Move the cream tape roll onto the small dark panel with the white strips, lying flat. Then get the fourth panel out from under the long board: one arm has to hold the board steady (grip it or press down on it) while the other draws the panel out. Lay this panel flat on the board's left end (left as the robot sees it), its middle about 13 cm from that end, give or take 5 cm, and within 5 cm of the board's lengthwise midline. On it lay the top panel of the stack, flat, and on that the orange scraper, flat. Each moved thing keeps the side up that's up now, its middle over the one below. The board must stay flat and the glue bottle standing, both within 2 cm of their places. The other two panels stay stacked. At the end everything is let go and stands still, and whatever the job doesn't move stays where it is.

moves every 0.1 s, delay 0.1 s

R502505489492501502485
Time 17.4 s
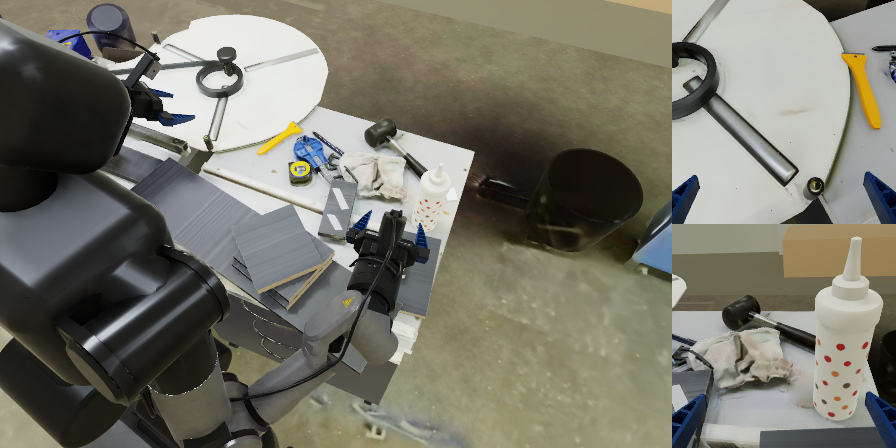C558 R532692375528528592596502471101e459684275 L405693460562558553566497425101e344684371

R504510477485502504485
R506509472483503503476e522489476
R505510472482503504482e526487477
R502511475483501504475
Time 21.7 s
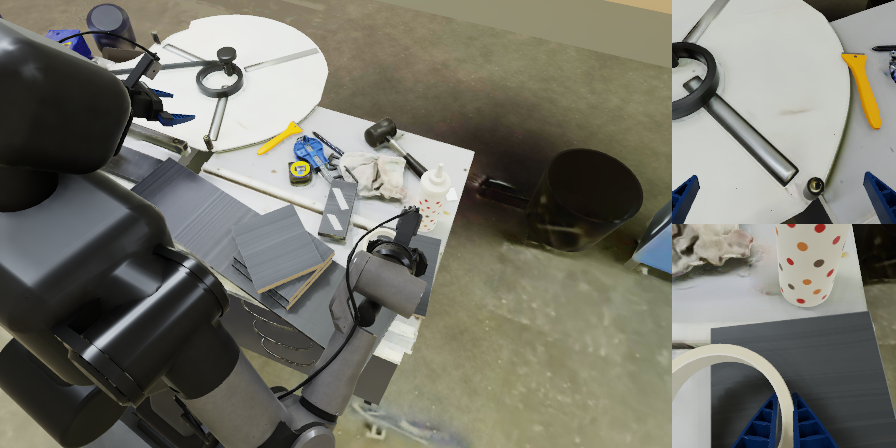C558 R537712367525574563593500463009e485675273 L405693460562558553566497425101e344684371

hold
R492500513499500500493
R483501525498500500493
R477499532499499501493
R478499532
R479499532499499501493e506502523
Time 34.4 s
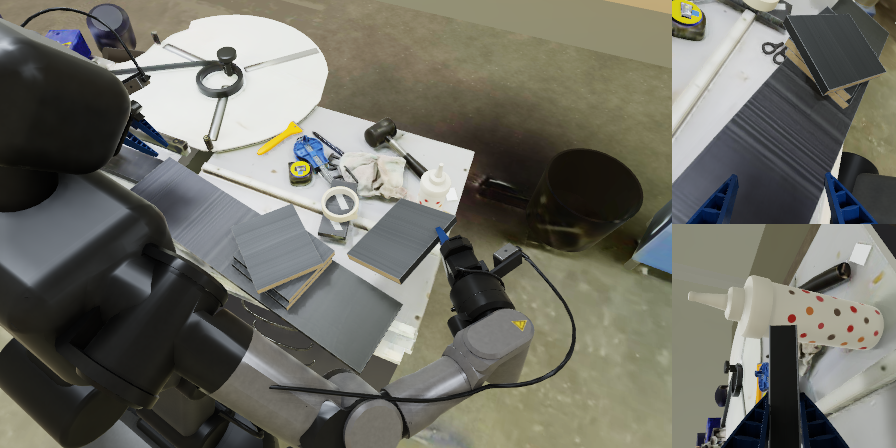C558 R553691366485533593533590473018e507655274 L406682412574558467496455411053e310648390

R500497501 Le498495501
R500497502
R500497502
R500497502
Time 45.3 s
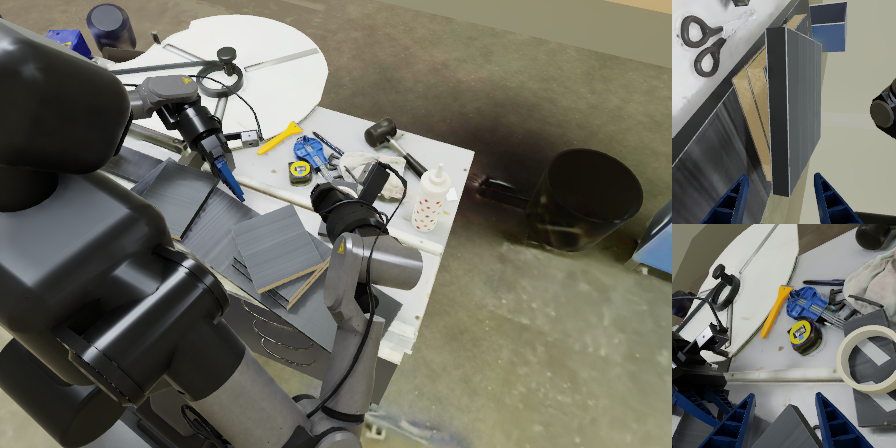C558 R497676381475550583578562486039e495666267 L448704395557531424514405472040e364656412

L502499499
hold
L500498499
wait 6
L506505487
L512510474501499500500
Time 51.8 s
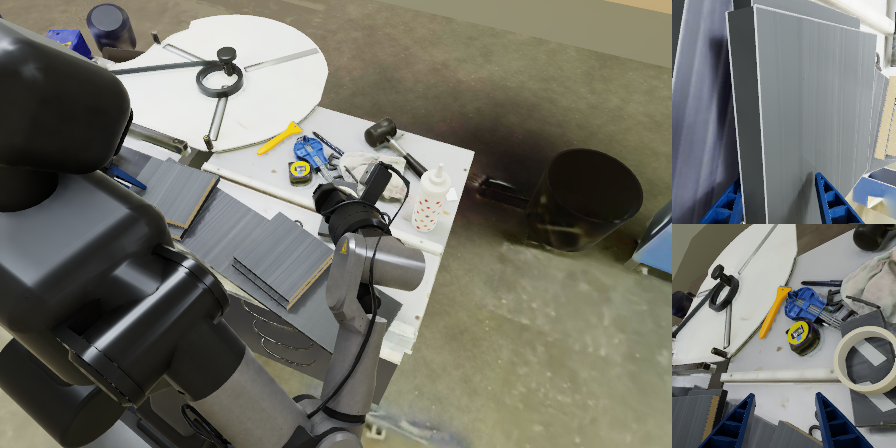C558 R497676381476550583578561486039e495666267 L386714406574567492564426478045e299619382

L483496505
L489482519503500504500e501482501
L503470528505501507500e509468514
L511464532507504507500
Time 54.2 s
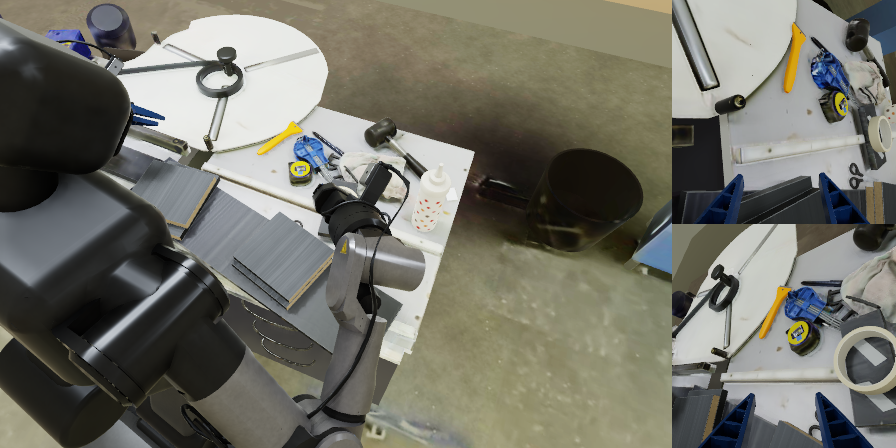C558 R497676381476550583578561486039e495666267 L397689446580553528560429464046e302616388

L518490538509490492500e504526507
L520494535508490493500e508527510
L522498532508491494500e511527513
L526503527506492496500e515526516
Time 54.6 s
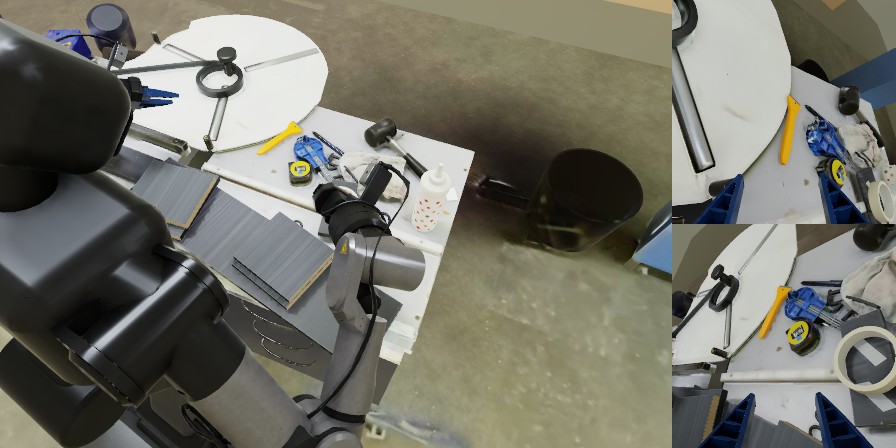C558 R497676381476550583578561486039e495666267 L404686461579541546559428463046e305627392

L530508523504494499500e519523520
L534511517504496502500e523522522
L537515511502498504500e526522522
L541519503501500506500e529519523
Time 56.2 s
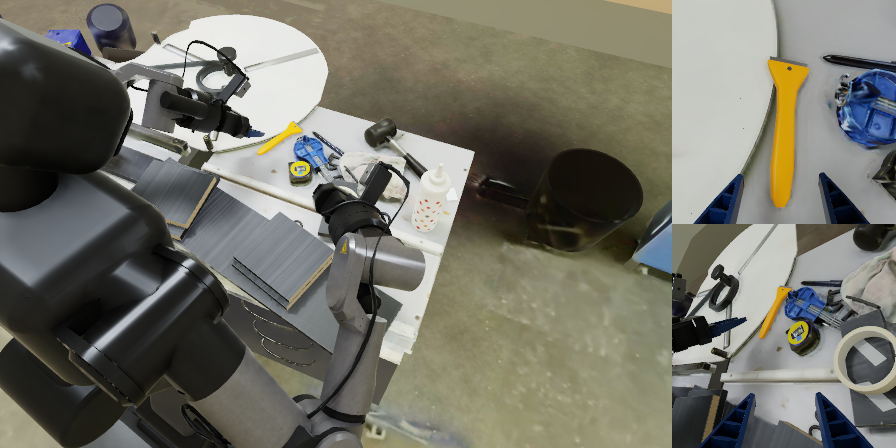C558 R497676381476550583578561486039e495666267 L450712455552573544573488433046e352634421

L502501498504505509500e516490504
L501499499503504507500e511492502
L500500500502502505500e507495501
Le503498501
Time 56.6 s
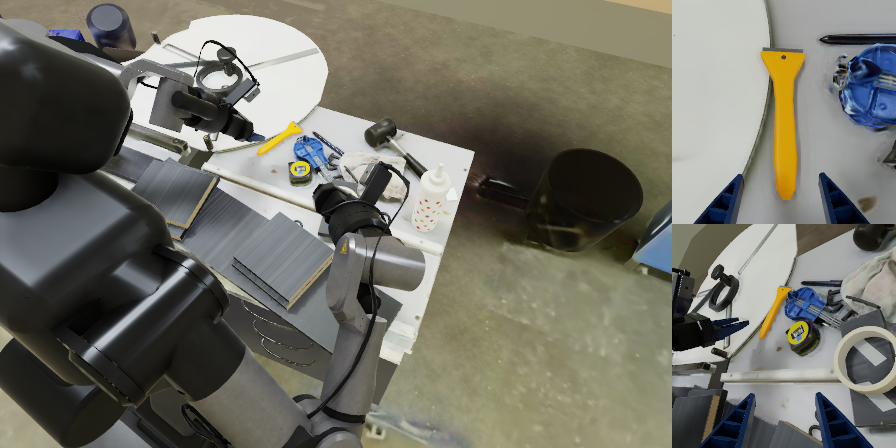C558 R497676381476550583578561486039e495666267 L450712455546577544570499429046e358631422

hold
hold
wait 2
L508511506498500502493
L516522513495500505493
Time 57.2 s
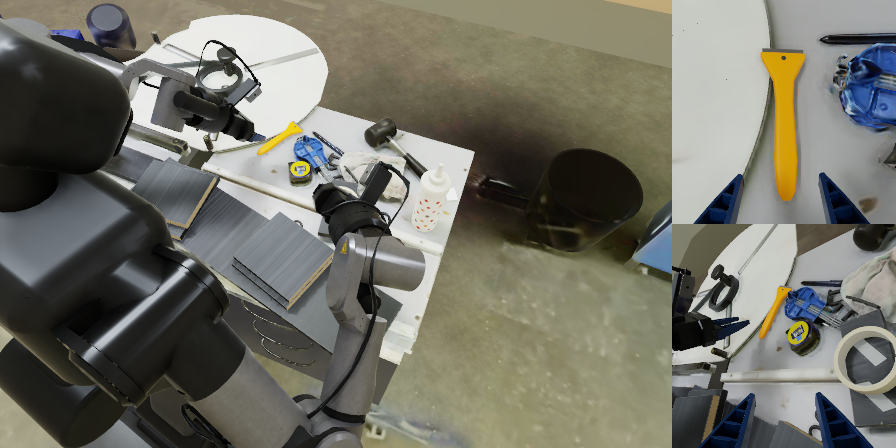C558 R497676381476550583578561486039e495666267 L451714456545578544570500429044e361631422

L512514509496500503500
L512512510497500503491
L515521513496500505492
L516519512497499503495
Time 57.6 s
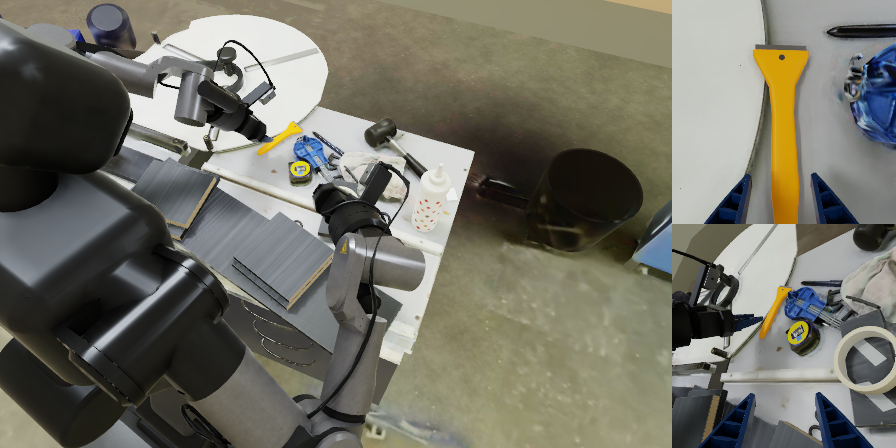C558 R497676381476550583578561486039e495666267 L457722460539584538570500429033e371634421

L511516509
L507515507
L505516505
L502511502499500501495
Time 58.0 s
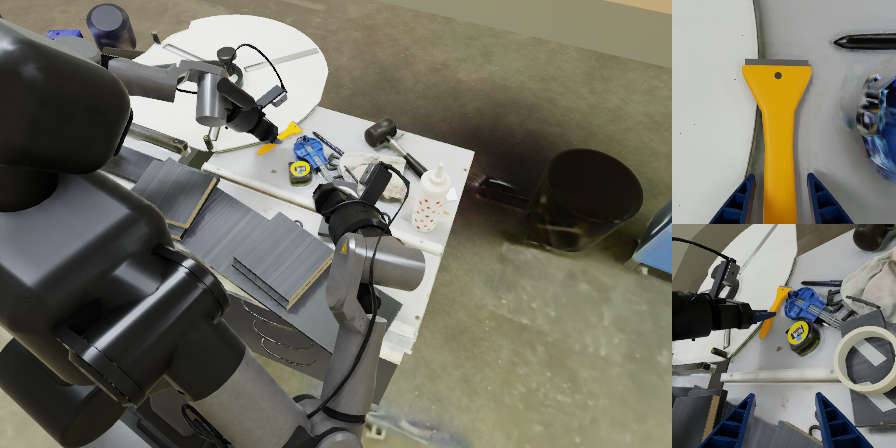C558 R497676381476550583578561486039e495666267 L461728464538584538570500429032e379637418

L500505499499500501495
L500502500500500500470
L501501501500500500472
L501501501500500500482
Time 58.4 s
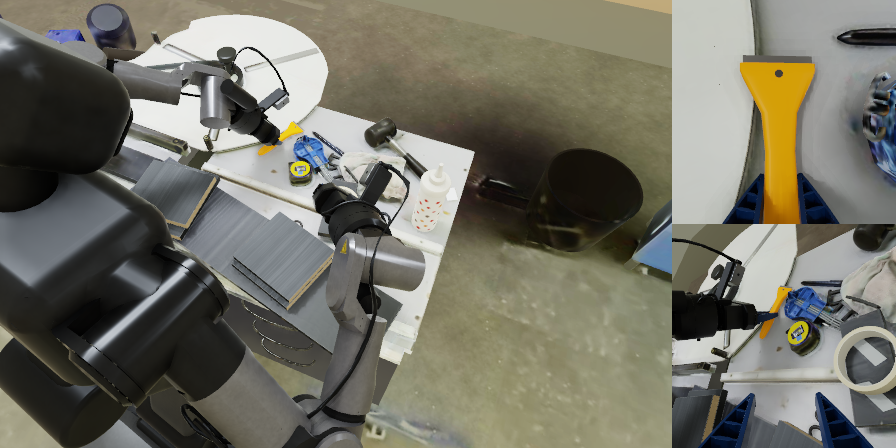C558 R497676381476550583578561486039e495666267 L461729464538585537570500429019e380639418

L500501500500500500482
L498490498500501500482
L496478496500502500490
L492462492500506499490
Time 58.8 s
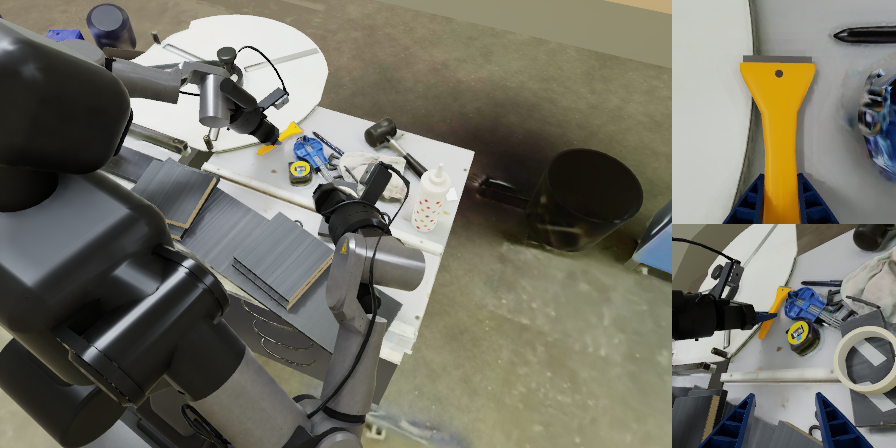C558 R497676381476550583578561486039e495666267 L460726463538585537569500428019e377636419

L488454485500509499490
L492471492501505500490
L499490498
hold
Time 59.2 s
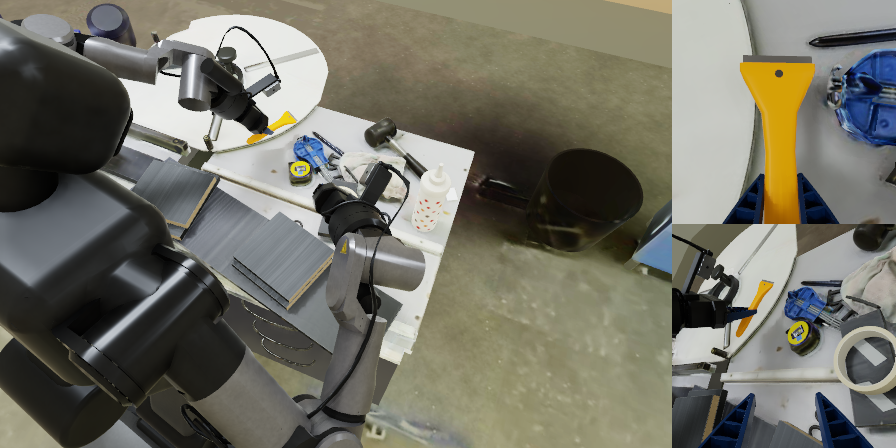C558 R497676381476550583578561486039e495666267 L457715459541585534564500423019e370628422

hold
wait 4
L490493491500504500490
L480486482500508500490
L475484480500509500490
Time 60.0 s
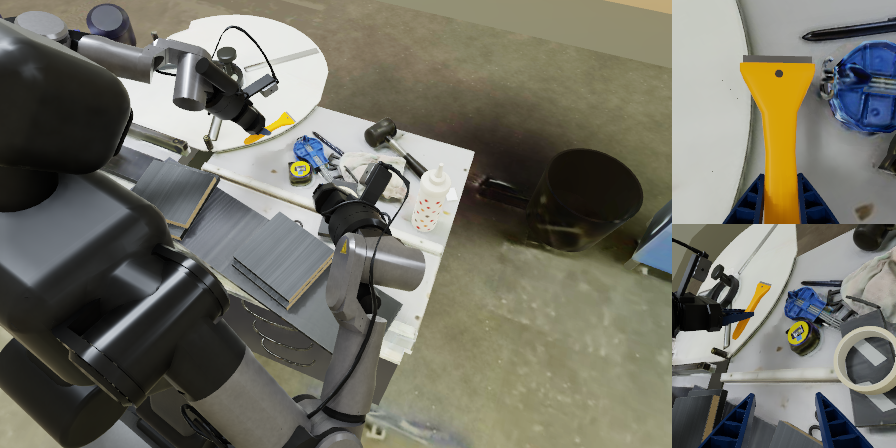C558 R497676381476550583578561486039e495666267 L453711455543585532559500420019e365626422

L484490486499506500490
L484491485499505500490
L479488479500508499490
L475487478500509499490
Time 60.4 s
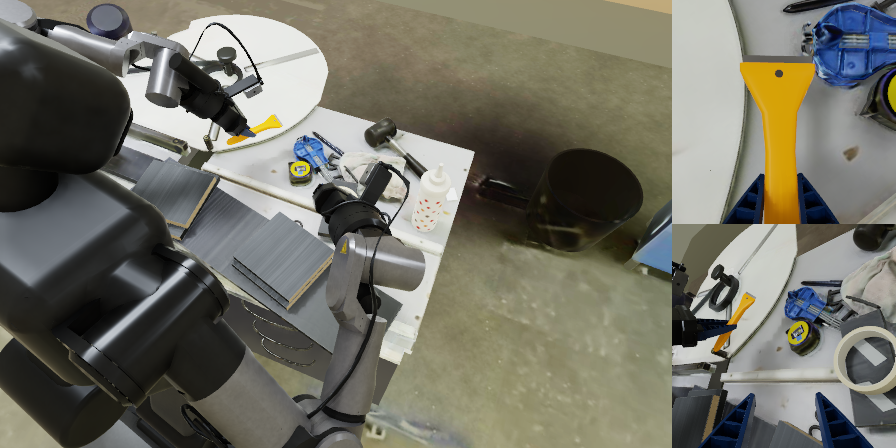C558 R497676381476550583578561486039e495666267 L445706448546585527551500414019e354621422

L484493486500505500490
L484495484499505500490
L478494478499508500490
L472494477500509500490
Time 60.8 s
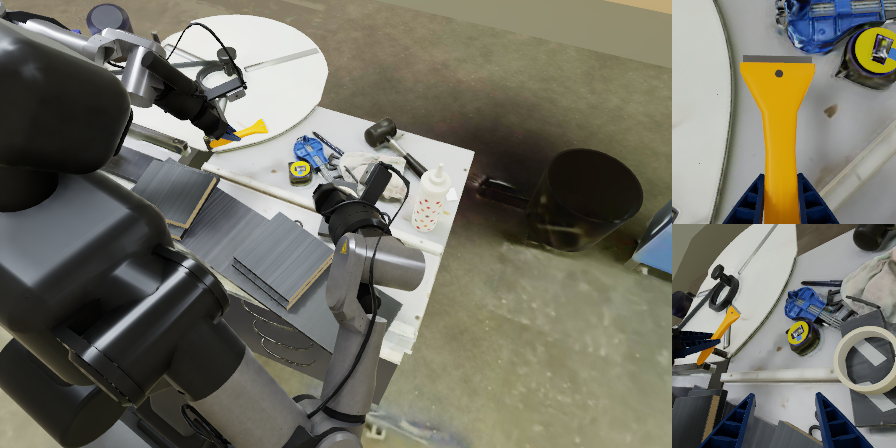C558 R497676381476550583578561486039e495666267 L437702441549585522541500409019e345616421

L483497485500505500490
L482500484499505500490
L477500478499507500490
L471502476499507501490
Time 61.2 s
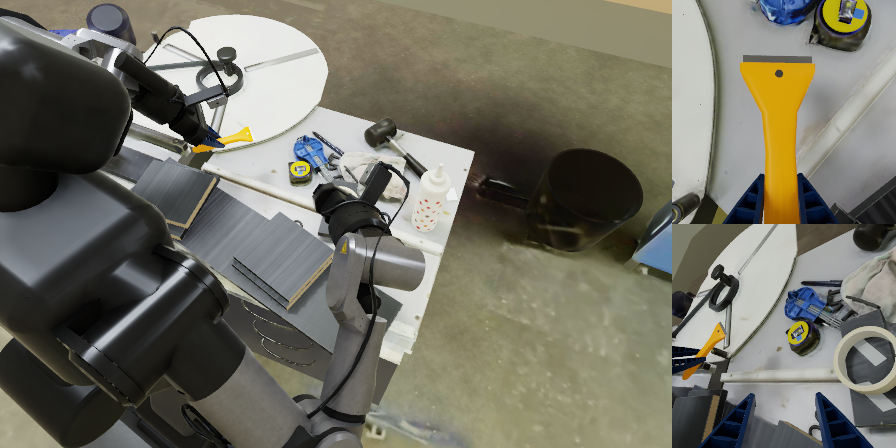C558 R497676381476550583578561486039e495666267 L428701433551585517532500405019e335612417

L482501484500505500490
L482503484499505500490
L477503478499507500490
L472505475499507501490
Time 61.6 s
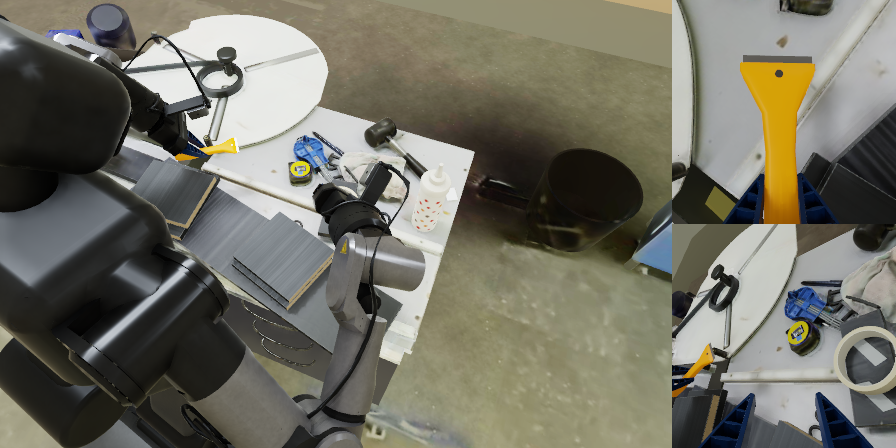C558 R497676381476550583578561486039e495666267 L420702425552585512523500403019e328609413

L481503483500505500490
L481503483500505500490
L476503478500507500490
L472504475499508500490
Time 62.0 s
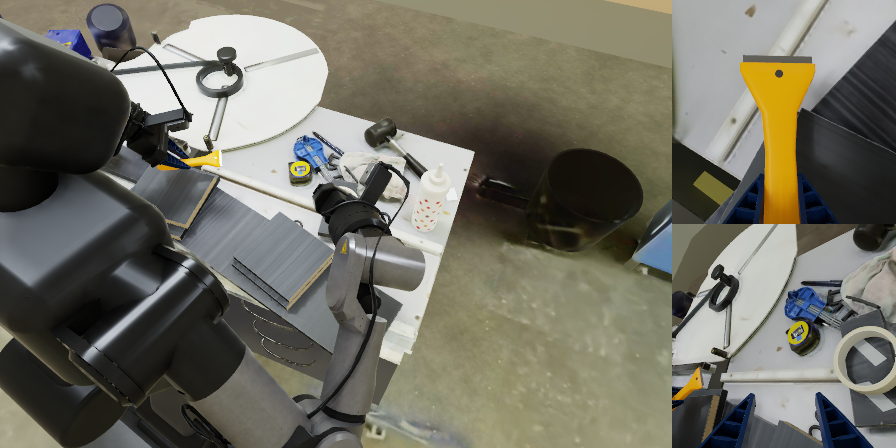C558 R497676381476550583578561486039e495666267 L411702417553585508514500401019e321605408

L481503483499505500490
L481507484499504501490
L477509479500507500490
L482508484499504500490
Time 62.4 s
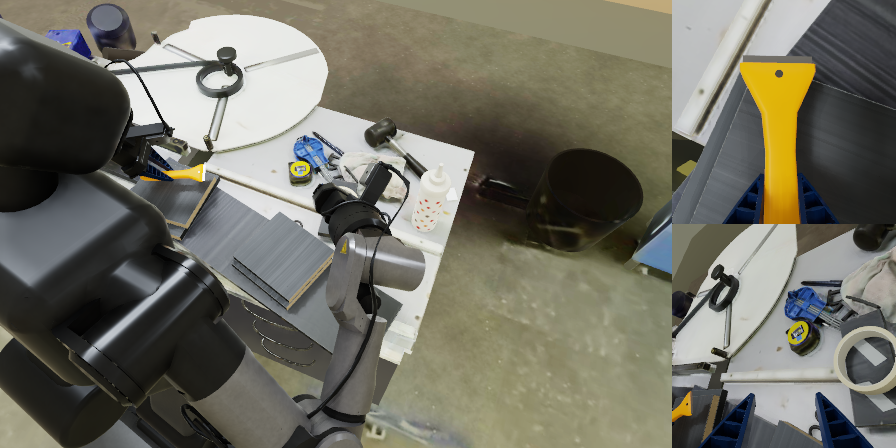C558 R497676381476550583578561486039e495666267 L402705409553585502504501400019e316603403

L492512493
L497517496
L497514496499501500518
L498507497499501500518
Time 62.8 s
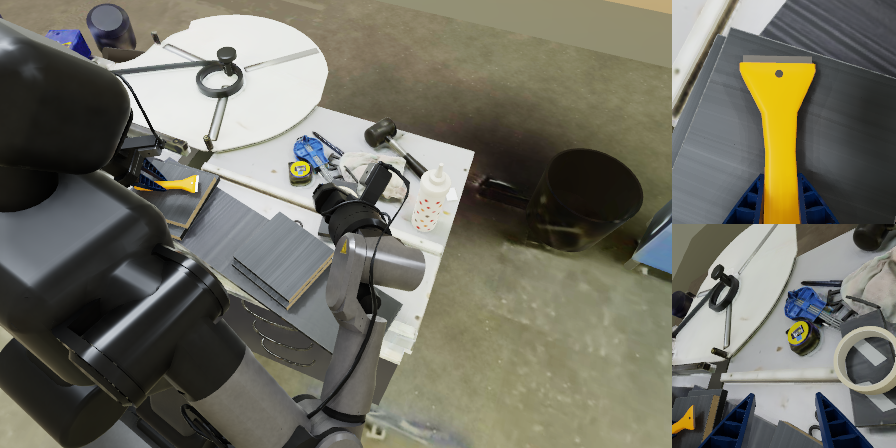C558 R497676381476550583578561486039e495666267 L399710407553585501502500400021e315603402

L499500500499500500514
L498498499
L496484502
L494472502501499500500
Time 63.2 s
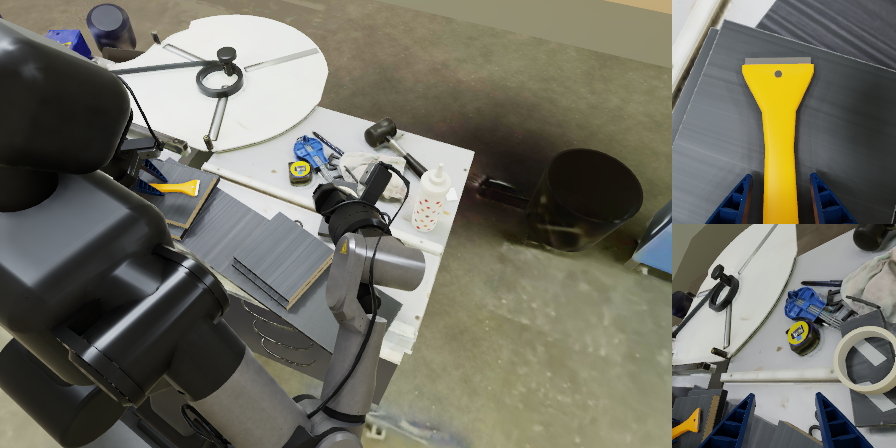C558 R497676381476550583578561486039e495666267 L398707407553585500502499400035e314602400

L498467512502498500500
L503466518502498500500
L506465523503497499500
L506466524504497499500
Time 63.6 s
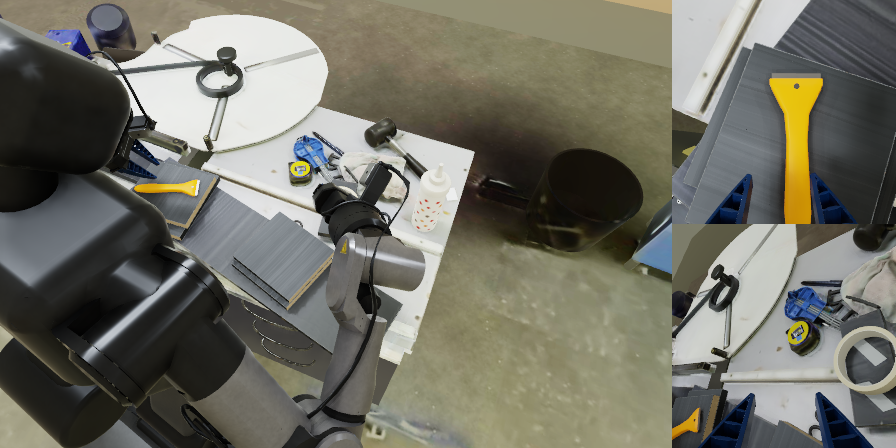C558 R497676381476550583578561486039e495666267 L398694412553585504505501400035e311596395

L503480515502498500500
L502493506
hold
hold
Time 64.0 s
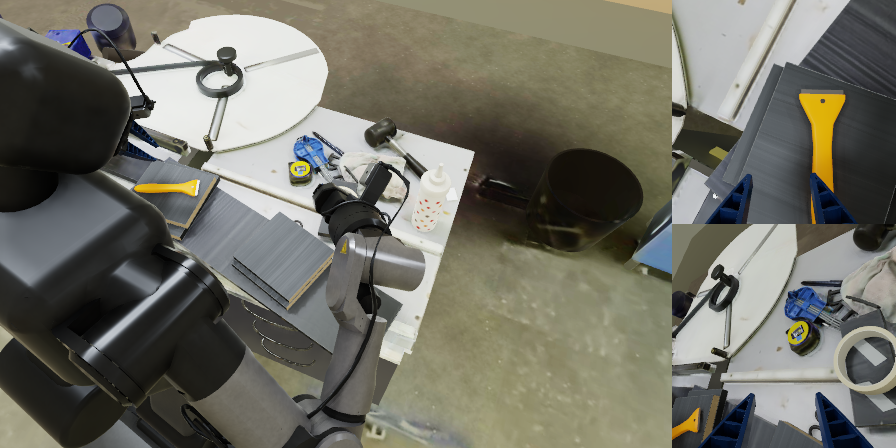C558 R497676381476550583578561486039e495666267 L399689416552585506507503400035e310594393

hold
hold
hold
hold
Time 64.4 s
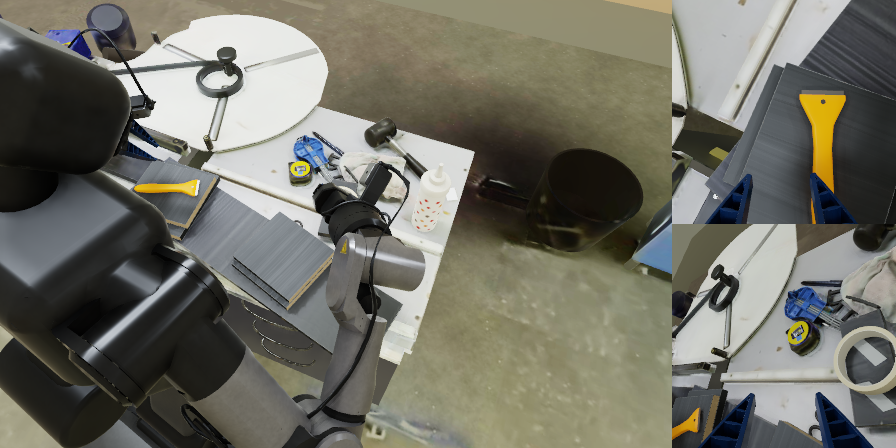C558 R497676381476550583578561486039e495666267 L399689416553585506507503400035e310594393

hold
hold
hold
hold
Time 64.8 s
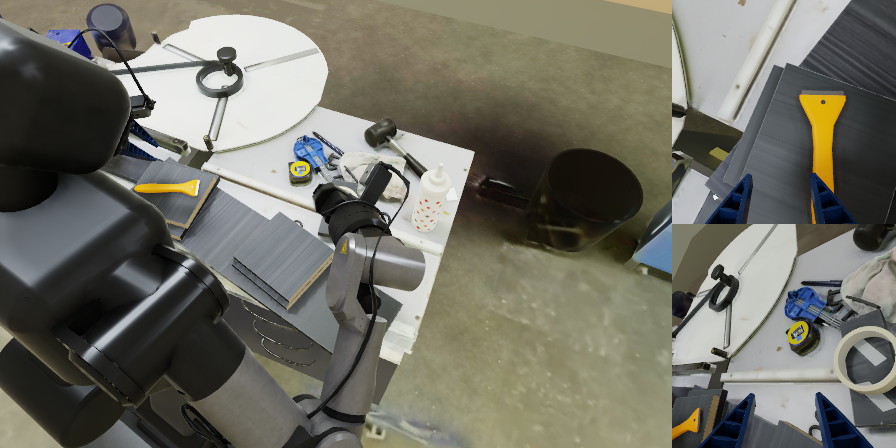C558 R497676381476550583578561486039e495666267 L399689416553585506507503400035e310594393

hold
hold
hold
hold
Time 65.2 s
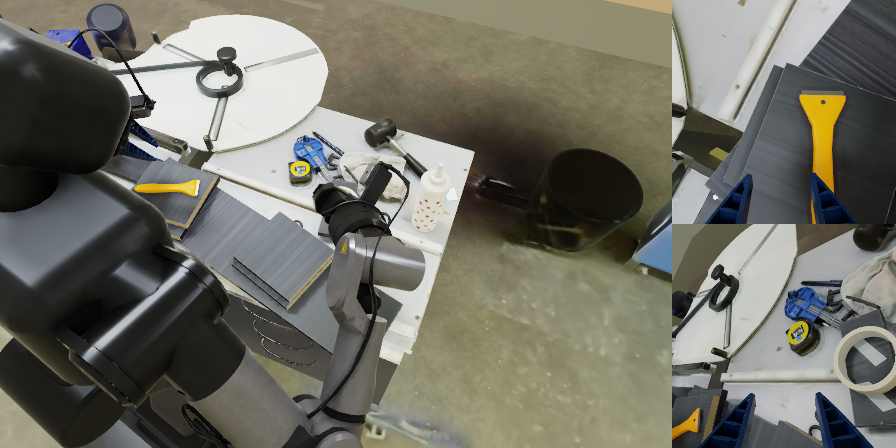C558 R497676381476550583578561486039e495666267 L399689416553585506507503400035e310594393

done
